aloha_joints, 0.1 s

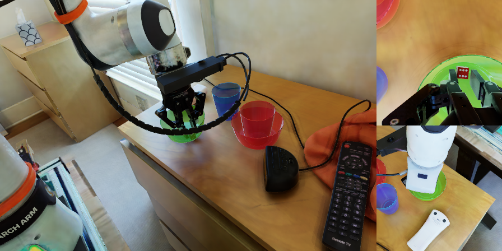R joints 5 11 3 -153 -36 157 -39, 379 44 20, -3 -24 -97, -99 15 -1, 25. Camera 124 -399 431, 39 69 -61, 78 -60 -17
[0.093, 0.188, 0.058, -2.667, -0.626, 2.738, -0.682, 0.28]

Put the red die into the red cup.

[0.091, 0.174, 0.064, -2.671, -0.611, 2.729, -0.694, 0.00]
